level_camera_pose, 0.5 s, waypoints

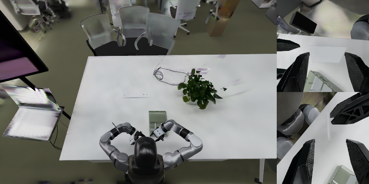R 89 995 257, -67 64 -37, -55 -9 83, 41. L 28 1019 234, 76 39 -52, -60 73 -33, 48. Camera 1192, -1 83 55, 100 2 0
R522749314433564463445491583041 L507755309576539448440573467048

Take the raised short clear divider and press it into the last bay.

R522748313434564462444491582040 L507755308576539448440573467047
